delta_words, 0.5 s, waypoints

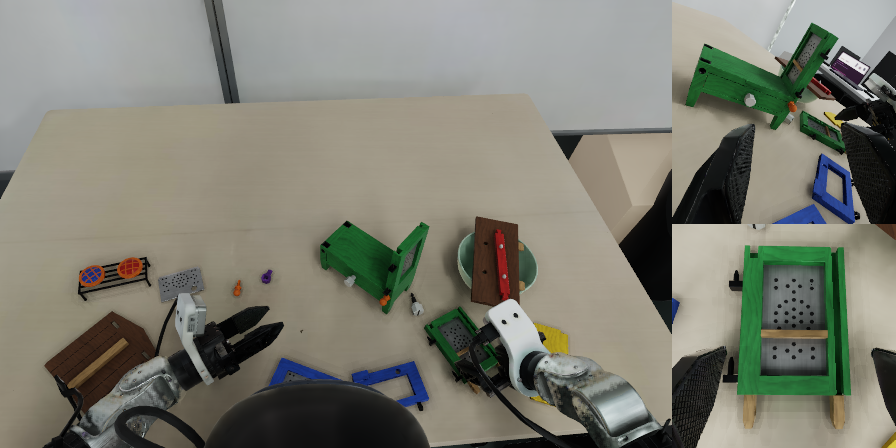R 235 632 265, -30 77 56, 88 0 48, 81. L -79 550 277, 82 -4 58, 48 -51 -71, 49. Camera 671, 2 78 63, 100 -2 0

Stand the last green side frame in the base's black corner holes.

R left 12 down 27 away 22 tipleft 1 open 1 L right 0 tipaway 0 open 1
